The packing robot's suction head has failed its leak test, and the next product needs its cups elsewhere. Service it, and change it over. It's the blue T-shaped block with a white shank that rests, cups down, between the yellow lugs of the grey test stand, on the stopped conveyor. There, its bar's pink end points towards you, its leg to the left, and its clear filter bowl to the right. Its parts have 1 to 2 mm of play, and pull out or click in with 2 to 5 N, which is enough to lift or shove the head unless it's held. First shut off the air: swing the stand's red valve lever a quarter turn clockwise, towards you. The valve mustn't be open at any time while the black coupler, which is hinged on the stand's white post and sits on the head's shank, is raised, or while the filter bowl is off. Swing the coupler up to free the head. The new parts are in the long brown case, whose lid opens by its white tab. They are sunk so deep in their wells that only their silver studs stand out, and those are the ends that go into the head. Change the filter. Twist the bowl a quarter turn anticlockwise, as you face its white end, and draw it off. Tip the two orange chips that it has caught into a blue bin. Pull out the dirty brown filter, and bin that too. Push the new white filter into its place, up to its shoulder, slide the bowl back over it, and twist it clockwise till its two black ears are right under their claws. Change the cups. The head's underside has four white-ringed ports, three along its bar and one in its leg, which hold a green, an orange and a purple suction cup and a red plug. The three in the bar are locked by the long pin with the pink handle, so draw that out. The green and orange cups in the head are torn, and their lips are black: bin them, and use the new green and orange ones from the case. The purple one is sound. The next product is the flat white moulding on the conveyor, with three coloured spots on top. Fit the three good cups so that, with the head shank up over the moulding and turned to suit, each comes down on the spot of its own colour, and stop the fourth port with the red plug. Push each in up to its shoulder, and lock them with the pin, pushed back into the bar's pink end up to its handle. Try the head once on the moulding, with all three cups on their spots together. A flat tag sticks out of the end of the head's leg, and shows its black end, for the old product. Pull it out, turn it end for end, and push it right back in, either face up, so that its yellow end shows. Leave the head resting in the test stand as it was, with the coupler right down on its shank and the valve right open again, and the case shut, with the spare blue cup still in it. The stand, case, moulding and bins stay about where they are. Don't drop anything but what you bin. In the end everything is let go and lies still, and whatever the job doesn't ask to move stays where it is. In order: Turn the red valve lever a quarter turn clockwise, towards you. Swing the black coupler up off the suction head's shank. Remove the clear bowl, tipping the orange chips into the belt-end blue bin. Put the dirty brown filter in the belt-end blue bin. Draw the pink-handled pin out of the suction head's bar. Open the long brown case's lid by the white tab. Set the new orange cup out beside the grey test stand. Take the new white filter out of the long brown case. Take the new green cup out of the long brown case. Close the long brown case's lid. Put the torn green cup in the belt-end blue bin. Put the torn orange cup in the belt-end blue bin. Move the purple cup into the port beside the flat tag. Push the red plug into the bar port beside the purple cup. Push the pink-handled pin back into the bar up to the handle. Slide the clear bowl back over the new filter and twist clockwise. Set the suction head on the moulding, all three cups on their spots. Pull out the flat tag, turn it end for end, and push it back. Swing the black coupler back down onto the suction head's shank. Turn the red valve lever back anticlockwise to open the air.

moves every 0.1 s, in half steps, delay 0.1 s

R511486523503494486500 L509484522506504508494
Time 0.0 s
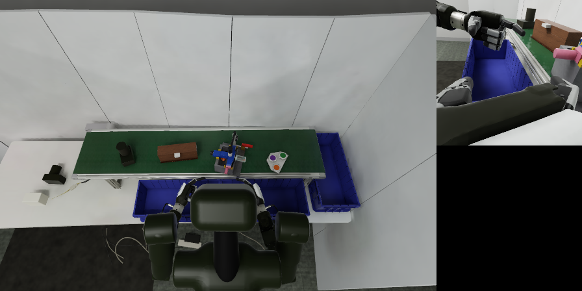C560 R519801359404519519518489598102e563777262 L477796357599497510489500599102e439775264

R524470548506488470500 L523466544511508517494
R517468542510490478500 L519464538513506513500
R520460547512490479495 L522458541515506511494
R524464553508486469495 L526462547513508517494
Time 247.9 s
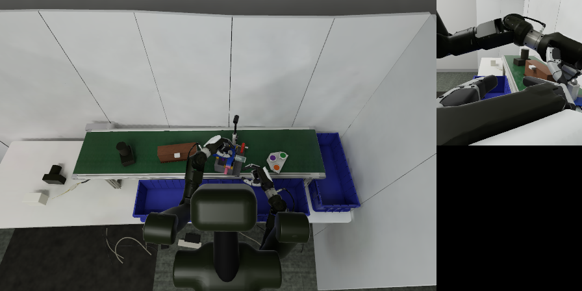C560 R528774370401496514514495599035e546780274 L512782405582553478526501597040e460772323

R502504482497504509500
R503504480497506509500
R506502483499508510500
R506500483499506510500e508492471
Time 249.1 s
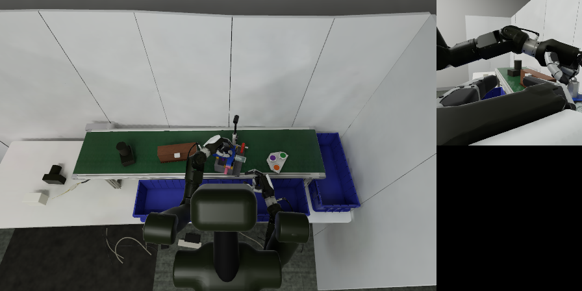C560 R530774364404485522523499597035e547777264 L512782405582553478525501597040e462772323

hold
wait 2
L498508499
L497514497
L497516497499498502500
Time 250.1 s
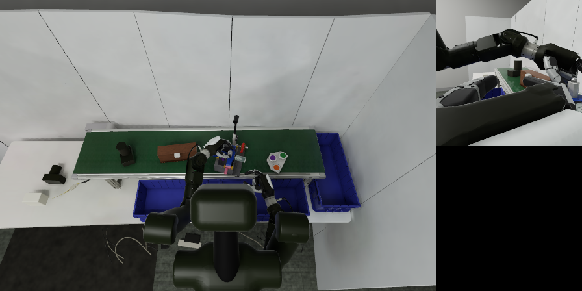C560 R530774364404484522523499597035e547777264 L511785405581554479525501597041e462772322

L498508499
hold
L498502499502500501460
L500502500500500500460
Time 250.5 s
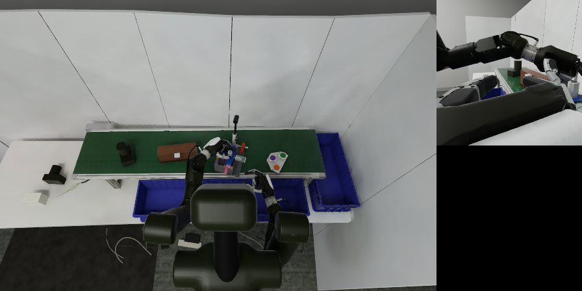C560 R530774364404484522523499597035e547777264 L511786405581554479525501597031e462772322

L498502499500500500485
L498502499500500500484
L500500500500500500484
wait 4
L503488503
L504476506
L502452505
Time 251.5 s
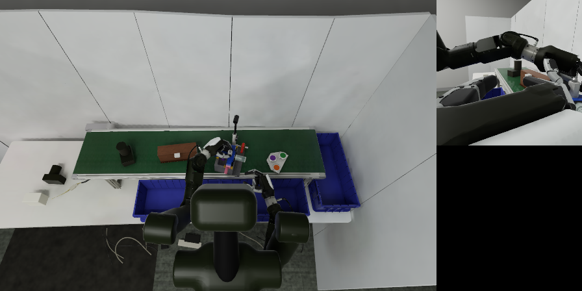C560 R530774364404484522523499597035e547777264 L511786405581554478525501597022e462772322

Re523500495 L500428506
Re527500494 L502410507506500496490
R499504497 L501404509508500494490
L491424497504500482490
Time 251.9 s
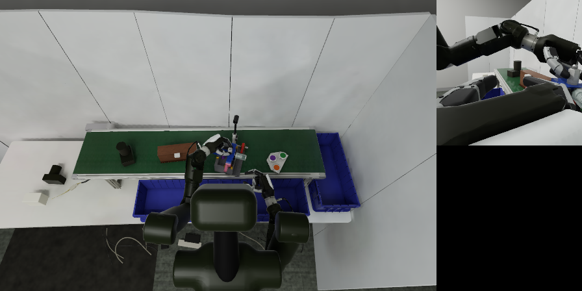C560 R530774364404484523523499597035e549777263 L511777404581553476526504597022e462771324

L480444489500498470490
L470468483493496464490e505512474
Re522500497 L465484480492496461490
Re524500498 L468486476493496459490
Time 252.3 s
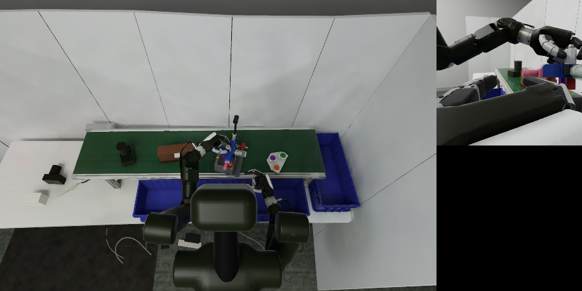C560 R530774364404484522523499597035e550777263 L508767401591534475526502597022e462772323

L470486477492498461490
L470486477492498461490e486514468
L470486477492498461490e482514466
L470492477491498463490
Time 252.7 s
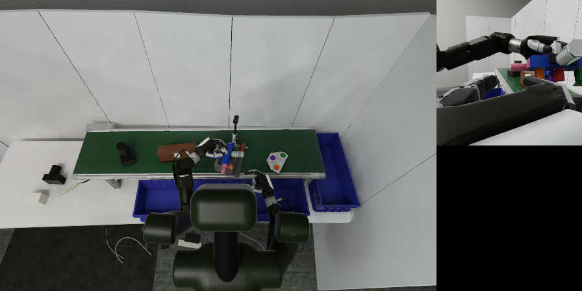C560 R530774364404484522523499597035e552777263 L503765396596505474526501597022e462775316

L468494476489498463490
L468490476492498461490
Re515500499 L473488474492498461490e483512464
Re515500499 L475488475492498461490e477512463
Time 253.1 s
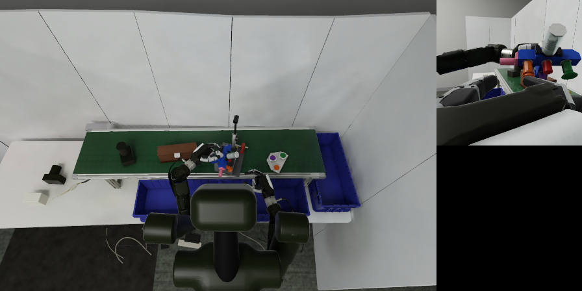C560 R530774364404484522523499597035e552777263 L497764392595481476525501597022e461777311

L474496472491500465490
L471496473489498463490
L471488473492498461490
R476504502 L476486473493500459490e491506465
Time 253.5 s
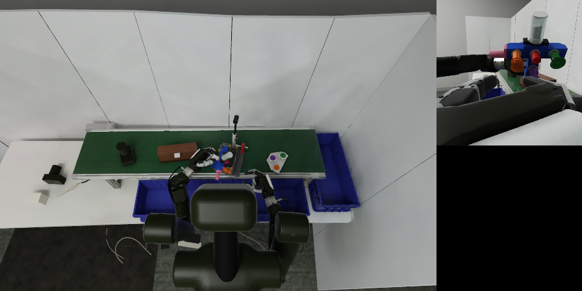C560 R530774364404484522523499597035e553777262 L491762386585451480524502597022e459778303

R454510505 L475486475493500459490e483506463
R439514505 L478496471491500465490
R435512505e475500504 L478496471491500465490
R435512503e484500503 L476488471492500461490
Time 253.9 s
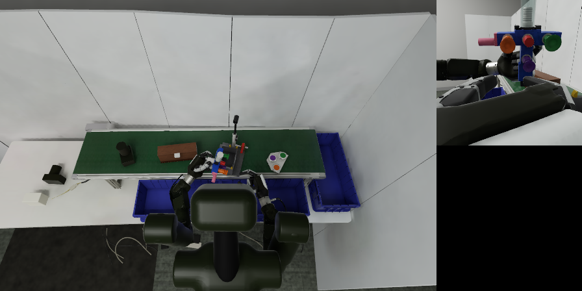C560 R522776365404485523523499597035e549777263 L486760381568428485523501597022e459779296

R438512502 L477484473492500461490e497502465
R458506500 L487490483496500475490e480504472
R465504503 L495498484496502486490
R469506504e504502506 L491492484496502482490
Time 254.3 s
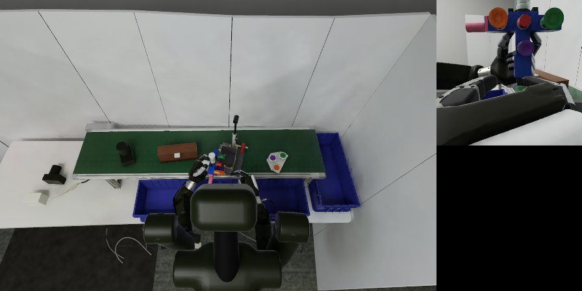C560 R512779365404484522522500597035e546777263 L482758377550414490523502597022e460780290

R467506504e513504506 L488488485498500480490
R470504500 L492486487499500483490e482502483
R483502501 L495486490502502488490e468502487
R494500500 L500494487500504494490
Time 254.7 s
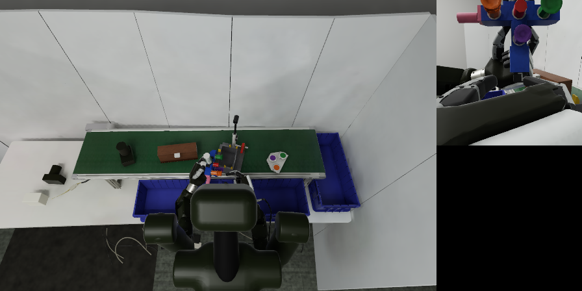C560 R507780366404484523523501597035e546777264 L479758375538408493523502597022e460780287

Re521504505 L496492488499502489490
Re528504505 L491488489501500485490
L494484487501500484490e484500486
L492484487499500483490e478500484
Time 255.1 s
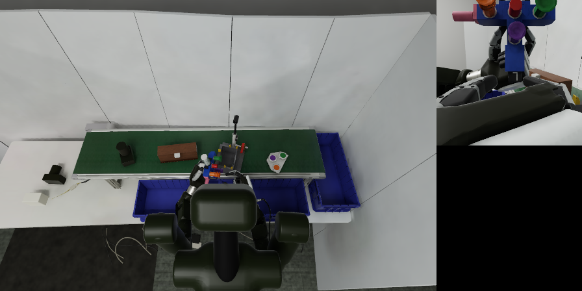C560 R506780366404484523523500597035e548778264 L477758373531405495523503597022e458780285

L500490487500502494490
L501492492
Re516502503 L501488496
Re516502503 L501486498506500500490
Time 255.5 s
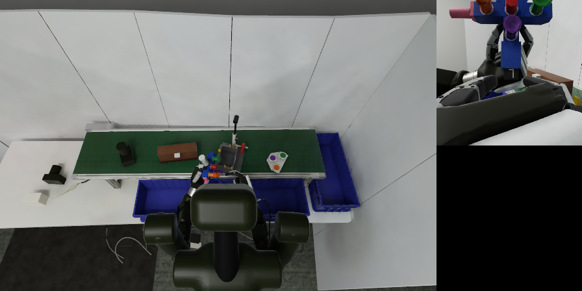C560 R506780366404484523523500597035e548778264 L477758372526403498523504597022e455780282

L499486497506500500490
L499486497
L501488498
L500492500
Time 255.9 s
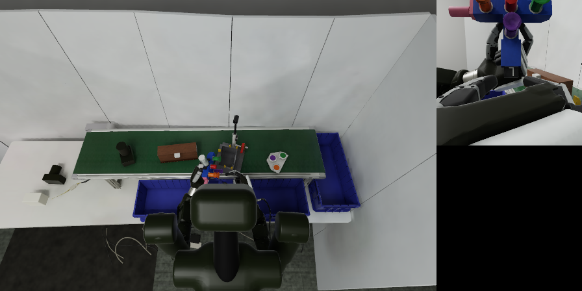C560 R506780366404484522523499597036e550778264 L477757371526403496523502597022e455780282

hold
hold
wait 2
R485498507501500496500
R472498514502500494500
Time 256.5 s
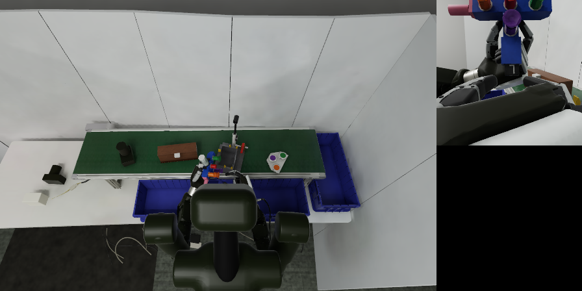C560 R506780366404485523523500597036e550778265 L477756371526404495523501597022e455780283

R475496511
R475494506
R477498505e504504512
R477498505e508504513
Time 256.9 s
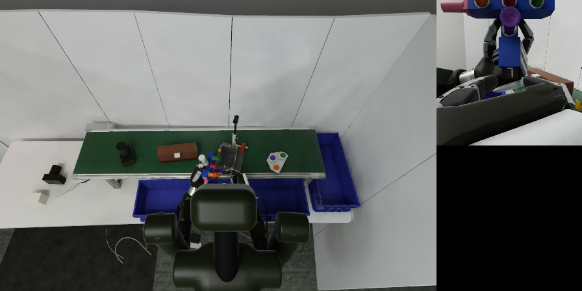C560 R502779368404486523523498597036e548778267 L477756371526404495523501597022e455780283

R483498501
R487500502
R487502502
R484500503
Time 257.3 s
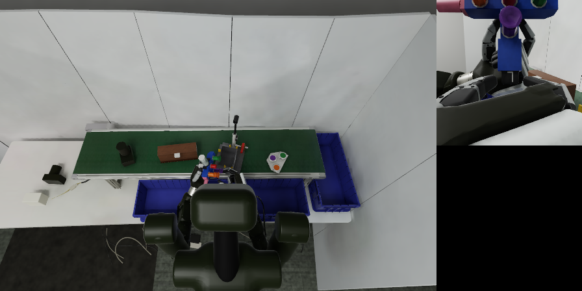C560 R499779368404486522523498597036e549779268 L477756371526404495523501597022e455780283

R484498503e509504511
R486498504e513504513
R489498501
hold
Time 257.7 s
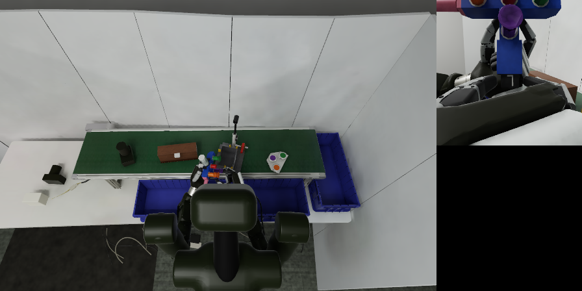C560 R496778369404486523523498597036e549779270 L477756371526404495523501597022e455780283

R500502500501500498462
R500502500500500500462
R500502500500500500483
R500502500500500500483
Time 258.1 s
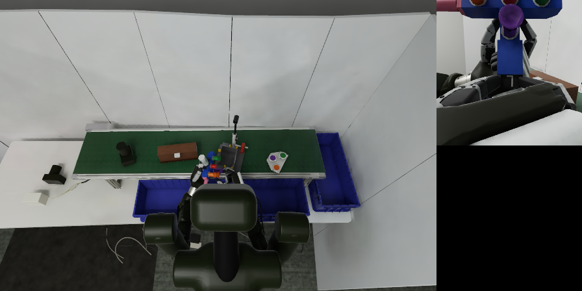C560 R496779369404486522523498597023e549780270 L477756371526404495523501597022e455780283

R500502500500500500483
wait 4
R507516498
R511534498
R514546496
R516550497 Le479500499
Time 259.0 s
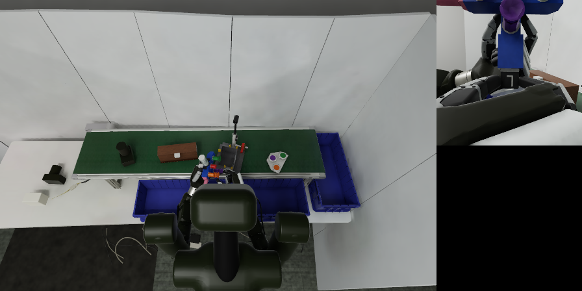C560 R497782369403485522522497597023e550780271 L477756371526404495524501597022e455780283

R518550498 Le477500500
R516548497e527504513 L504502499
R534530495e539502505
R553516488
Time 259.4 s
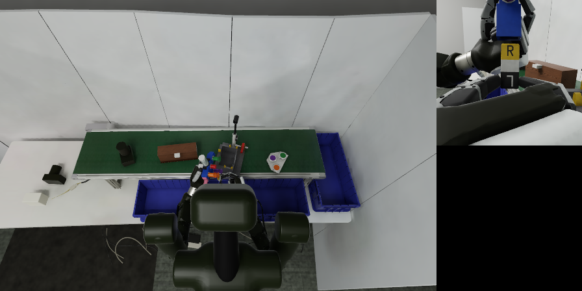C560 R500790368404486523523498597023e553780271 L477756371526404495524501597022e453780283

R554500491507500492490
R549492498511502487490
R547484505515508480490 L508504509506498513490e475500519
R547478512520510473490 L517508518514496528490e467500535
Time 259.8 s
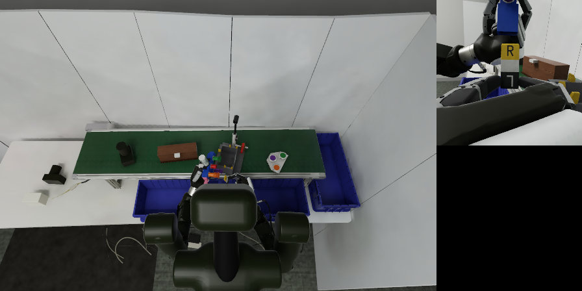C560 R510792368403491523524493597023e562780271 L477756371527404494523501597022e452780284

R545472515522512472490 L523512525515498537490
R543472517522512472490 L524510527516498535490
R538474517522510474490e533496507 L523508527516496535490
R538476517520510473490e537496508 L521508526516496535490
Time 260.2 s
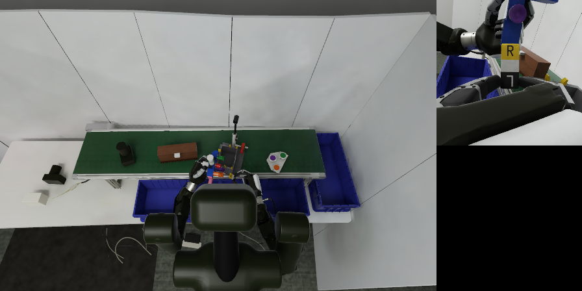C560 R519787370405506531528474592023e566779270 L482758376549414486521496598022e446780291

R537478515520510471490 L521508526516496535490
R533470515522510472490 L520508528517496536490
R534472518522510472490 L520508528517496536490
R538472519522510474490e533496513 L520508528516496535490
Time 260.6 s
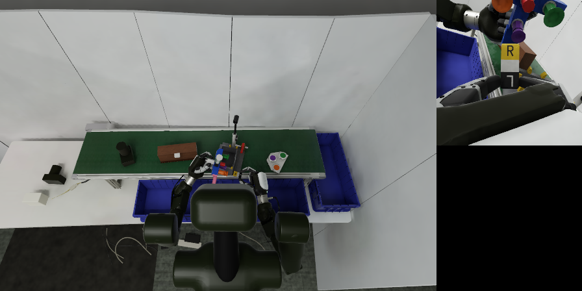C560 R526783373410520539527456585023e571778271 L487760380570432478521490597022e443779298

R538472519522510474490e535494514 L520506528513496536490e494494530
R536474519520510471490 L520506528513496536490e497494528
R532474517520510471490 L518500529514496532490
R536472519522510472490 L519500530514496534490
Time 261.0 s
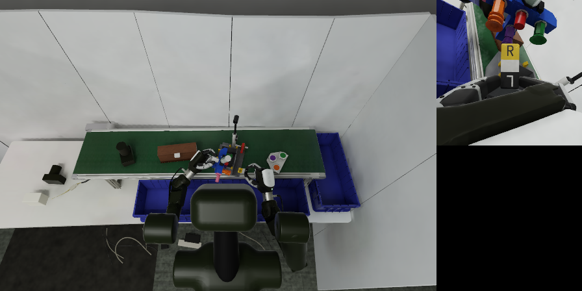C560 R533779376418531549523439576023e577778273 L492763384585455474523487596022e440778303

R538472517522510474490 L522502529511496535490
R538472517522510474490 L523502527509496535490
R538472519522510472490 L523500525507496534490
R538474519522512472490 L523500527507496534490
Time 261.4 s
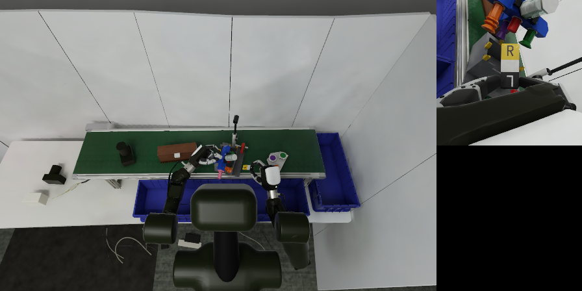C560 R540774379429538559514425565023e580777275 L496765390594480474524487596022e437776309

R538472519522512474490 L523500527507498536490
R538474519520510473490e528492518 L523500527507498536490
R538474519520510471490e530492519 L523496527507496536490
R538476519520512471490 L524498527505496535490
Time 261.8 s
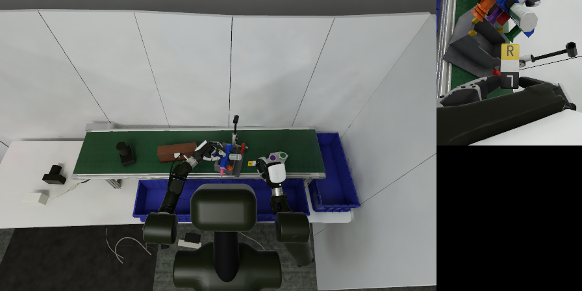C560 R547769383441541570503415553023e584776278 L501767394597507475526491596022e435774315

R523484512514508484490 L527498526505496535490
R509492505506502496490 L527496526505496535490
L525496525504496533490
L524494523505498529490
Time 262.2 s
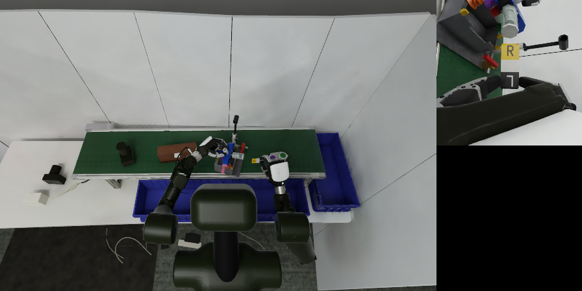C560 R551767385448541575497411546023e586776280 L505770399591534477525496597022e436771322

L525486519501496515490
L520484511
L511488512501498504490
L506498515501496511490e542496508
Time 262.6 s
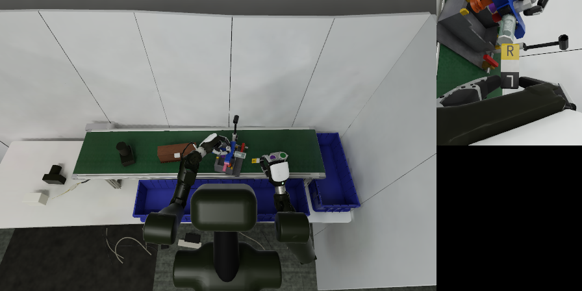C560 R551767385448541575497411546023e586776280 L509769401586546478525499597022e449772324

L512496515502496511490e547496510
L517494512502498511490
L517494512502498511490
L509494510502498507490e527494509
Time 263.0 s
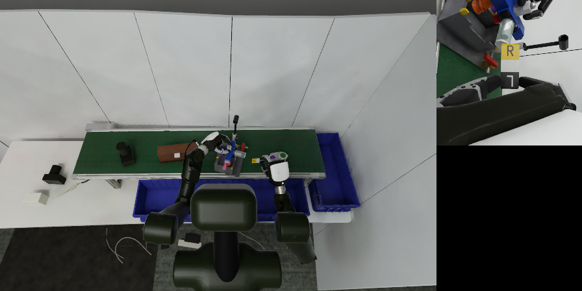C560 R551767385448541575497411546023e586776280 L510770403581555480524500597022e455771326

L507494504
L503496503
L501498504
L499498504
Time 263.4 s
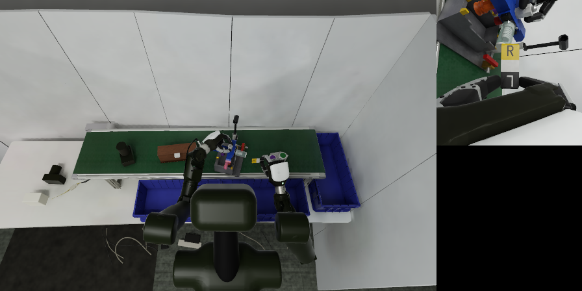C560 R551767385448541575497411546023e586776280 L511770404580556480523501597022e458771327

L499498504
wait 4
L499506502497500497490
L497512501496498494490
L497512501496498494490e528504486
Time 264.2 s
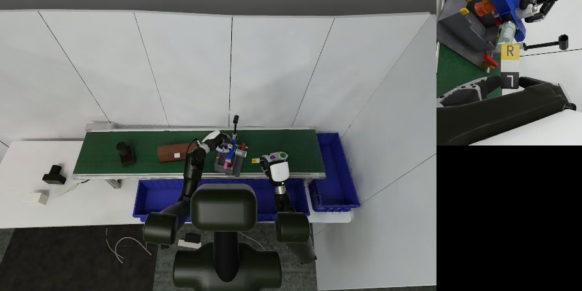C560 R551767385448541575497411546023e586776280 L511770405581555481523501597022e459771327

L499514497e533504484
L502516494
L502516494
L499518497
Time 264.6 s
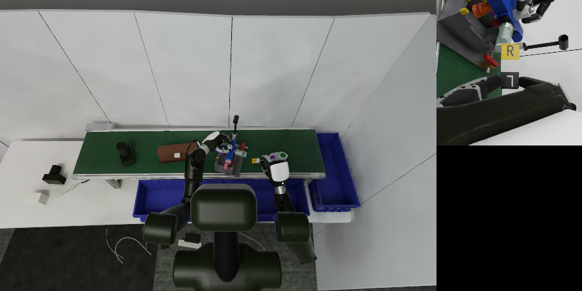C560 R551767385448541575497411546023e586776280 L511772405582553480522501597022e462771325

L501516498
L501514496e516502491
L501516496e517502489
L501516496
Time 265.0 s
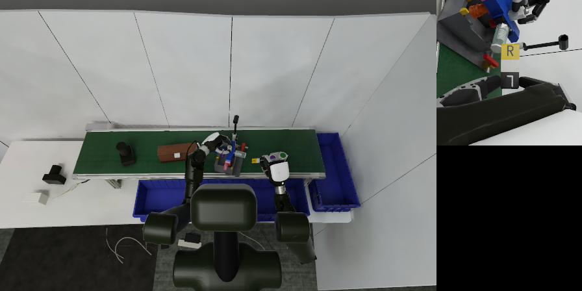C560 R551767385448541575497411546023e586776280 L511774405582554481522501598022e463771324

L501516496
L501516496
L501516496
L501518496
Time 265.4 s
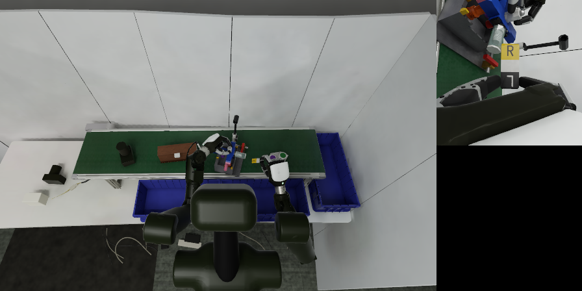C560 R551767385448541575497411546023e586776280 L511777405582553481522501598022e464772323

L501518496
L501518496
L501514496
L502514494
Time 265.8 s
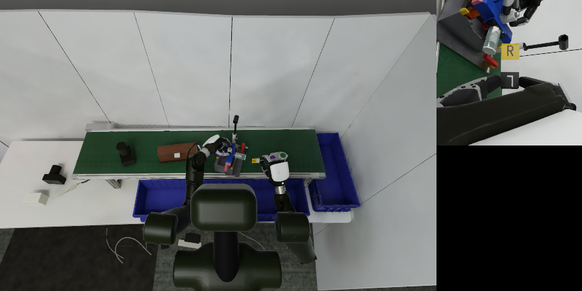C560 R551767385448541575497411546023e586776280 L511780405582553481522502598022e464772322

L504516495
L503514497
L502514494
L502514494
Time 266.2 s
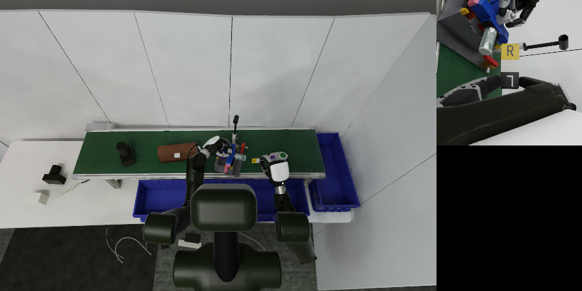C560 R551767385448541575497411546023e586776280 L511782405582553481522502598022e464772321

L501512496
L501514496
L501514496
L501510496
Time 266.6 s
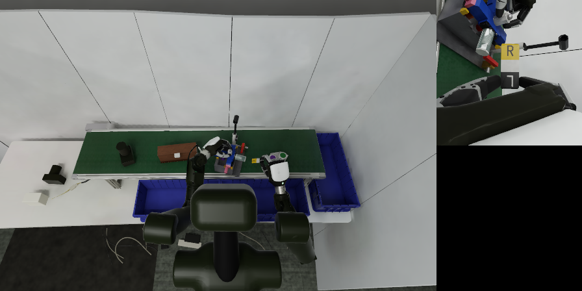C560 R551767385448541575497411546023e586776280 L511784405582553481522501598022e464773321

L499512496
L501514496
L499512496
L499508496e486504497
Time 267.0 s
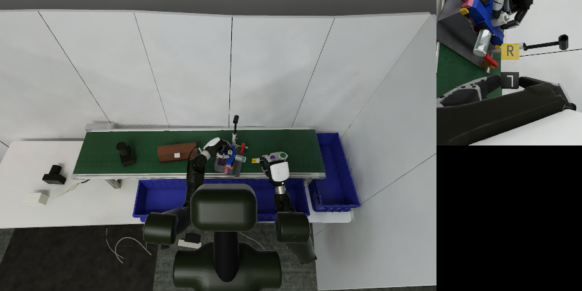C560 R551767385448541575497411546023e586776280 L511786405582553481522501598022e464773320

L499506496e485504499
L499508496
L499508496
L499506496
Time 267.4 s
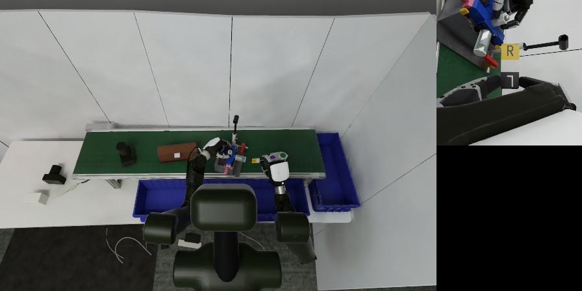C560 R551767385448541575497411546023e586776280 L511786405583553481522500598022e463773320

L499506496
L499506496
L499504497
hold
L501502498500500500526
L501502498500500500526
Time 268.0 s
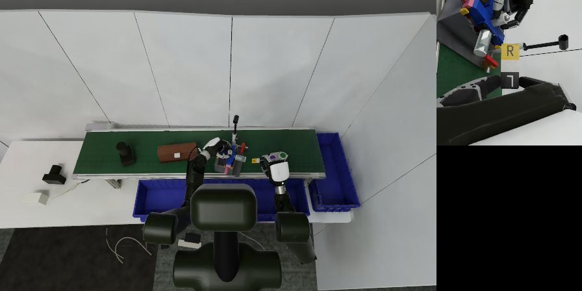C560 R551767385448541575497411546023e586776280 L511786405583553481522500598023e463773320

L500502500500500500514
L498502499500500500506
hold
hold
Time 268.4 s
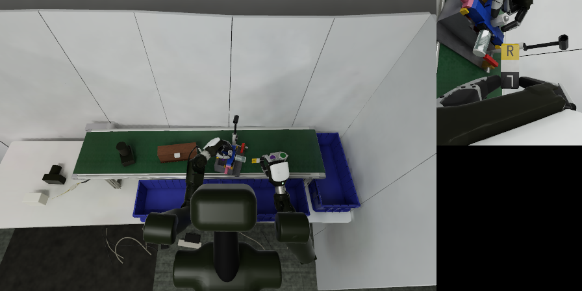C560 R551767385448541575497411546023e586776280 L511786405583553481522500598034e462773320

hold
L486480504
L473458506
L468450508509496503500
L468448508517492506500
L476458496525488508500
